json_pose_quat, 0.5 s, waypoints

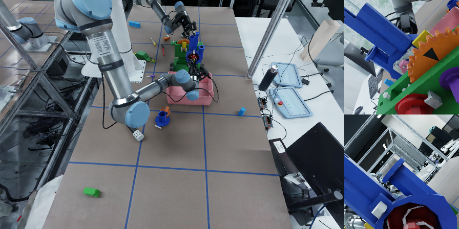R 513 -118 211, 3 100 1, 64 -1 -77, 20. L 505 146 234, 37 -86 -34, -65 1 -76, 45. Camera 420 -1132 1012, -3 57 -82, 100 5 0
{"right": {"position": [0.513, -0.118, 0.211], "rotation": [0.664, -0.666, -0.230, -0.251], "gripper": 0.020}, "left": {"position": [0.505, 0.146, 0.234], "rotation": [0.065, 0.409, -0.709, 0.570], "gripper": 0.045}}

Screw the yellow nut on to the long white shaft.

{"right": {"position": [0.513, -0.112, 0.210], "rotation": [0.667, -0.669, -0.220, -0.241], "gripper": 0.000}, "left": {"rotation": [0.066, 0.408, -0.710, 0.570]}}
